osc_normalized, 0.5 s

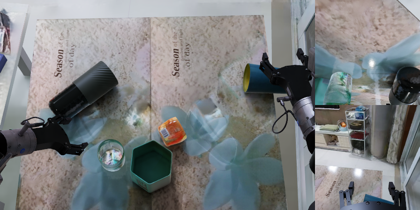R 567 -228 257, 94 14 -30, 15 -99 -2, 71. L 445 243 102, 36 -55 -75, 82 57 -2, 70. Camera 121 43 1077, 38 0 -93, 0 -100 0

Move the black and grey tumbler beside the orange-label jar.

[0.000, 0.000, 0.000, 0.000, 0.000, 0.000, -1.00, 0.196, 0.320, -0.047, 0.125, 0.065, 0.075, -0.99]
